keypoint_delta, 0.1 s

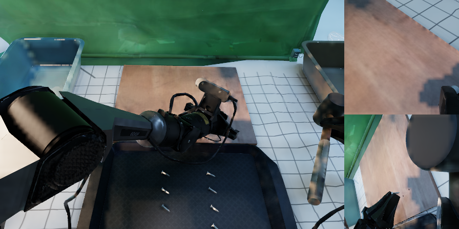R 360 408 344, -49 53 69, 49 82 -29, 19. L 144 474 429, 58 50 65, 75 -3 -66, 6. Camera 531, 2 74 67, 100 -3 0

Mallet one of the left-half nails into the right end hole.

R500500500509515495491485505 L505520505493509499501509492
